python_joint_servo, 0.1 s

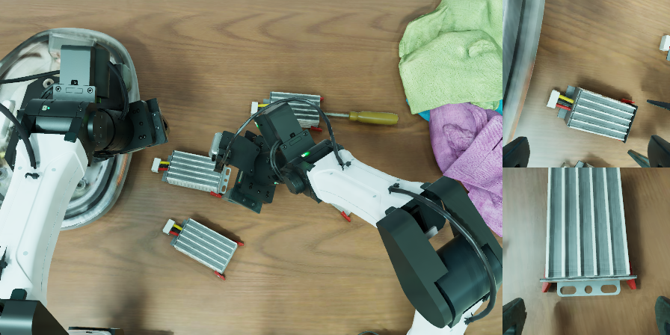R joints 35 111 61 -11 -25 -35, 319 52 39, 14 61 -78, 97 -24 -1, 83. L joints -4 88 72 -52 13 -17, 350 196 165, 36 -23 -91, 16 -94 30, 75. Camera 30 27 906, 33 -1 -94, 0 -100 1
right.servo_j([0.609, 1.931, 1.072, -0.185, -0.438, -0.606])
right.gripper.move(0.083)
left.servo_j([-0.070, 1.532, 1.249, -0.913, 0.230, -0.291])
left.gripper.move(0.075)

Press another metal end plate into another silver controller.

right.gripper.move(0.084)
left.servo_j([0.047, 1.591, 1.336, -1.040, 0.169, -0.142])
left.gripper.move(0.076)
